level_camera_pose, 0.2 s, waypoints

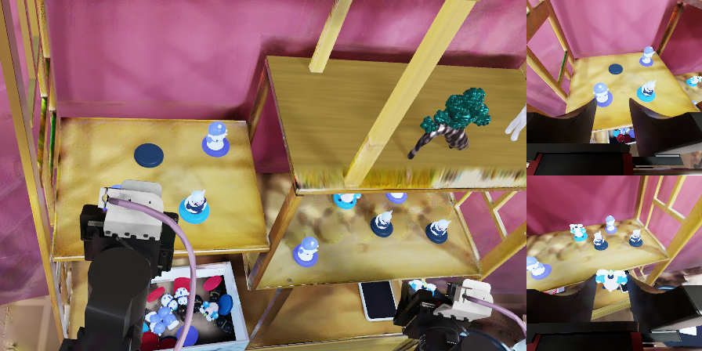R 441 779 388, 11 9 99, 99 0 -11, 48. L -32 634 382, -1 11 99, 100 0 1, 55. Camera 1158, 17 79 59, 98 -22 0
R610695347511509599599500489048 L492658346499511599600500501055

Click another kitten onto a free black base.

R610695347511509599599500489019 L501660345504508600600499496055
